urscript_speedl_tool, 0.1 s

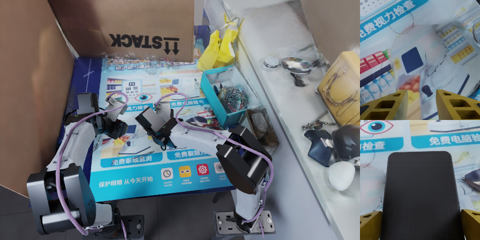R -54 730 471, 0 70 72, 100 -4 4, 76. L -225 710 448, 28 81 51, 89 -3 -45, 27. Camera 837, 1 83 56, 100 -1 0

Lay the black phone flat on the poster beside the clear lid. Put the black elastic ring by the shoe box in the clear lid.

speedl(in_tool([-0.051, -0.108, 0.068, 0.25, -0.01, -0.21]), a=5) # right
rq_move(163) # right
speedl(in_tool([-0.025, -0.080, -0.055, 0.12, -0.03, -0.14]), a=5) # left
rq_move(182) # left
